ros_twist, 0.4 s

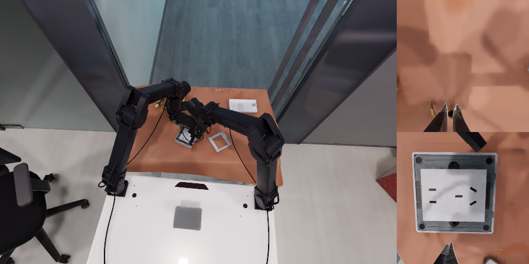R 270 5 85, 8 24 -97, 94 -35 -1, 0. L 377 130 21, -6 13 -99, -90 -45 0, 5. Camera -177 -40 979, 46 3 -89, 9 -100 1

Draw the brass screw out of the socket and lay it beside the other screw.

right_twist: {linear: {x: 0.000, y: 0.000, z: 0.000}, angular: {x: 0.00, y: 0.00, z: 0.00}}
right_gripper: {position: 0.040}
left_twist: {linear: {x: 0.000, y: 0.000, z: 0.000}, angular: {x: 0.01, y: 0.01, z: 0.00}}
left_gripper: {position: 0.018}
